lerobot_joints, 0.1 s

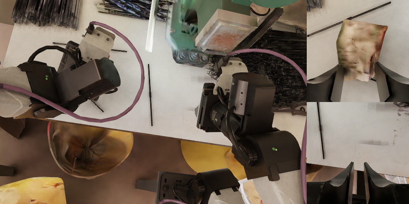R joints 16 42 35 -47 4 5, 186 -267 108, 59 9 -80, 16 -99 1, 17. L joints -62 96 53 -11 -34 -34, 245 14 51, 72 -16 -68, -27 -96 -5, 51. Camera 3 -16 703, 29 -21 -94, 10 -96 24
{"right_j1.pos": 15.5, "right_j2.pos": 42.3, "right_j3.pos": 35.3, "right_j4.pos": -46.7, "right_j5.pos": 4.2, "right_j6.pos": 5.0, "right_grip.pos": 20, "left_j1.pos": -62.1, "left_j2.pos": 96.5, "left_j3.pos": 52.7, "left_j4.pos": -10.7, "left_j5.pos": -34.1, "left_j6.pos": -34.3, "left_grip.pos": 59}

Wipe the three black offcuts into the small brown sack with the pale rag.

{"right_j1.pos": 15.5, "right_j2.pos": 42.3, "right_j3.pos": 35.3, "right_j4.pos": -46.7, "right_j5.pos": 4.2, "right_j6.pos": 5.0, "right_grip.pos": 21, "left_j1.pos": -61.7, "left_j2.pos": 98.8, "left_j3.pos": 53.1, "left_j4.pos": -5.5, "left_j5.pos": -33.0, "left_j6.pos": -33.3, "left_grip.pos": 13}
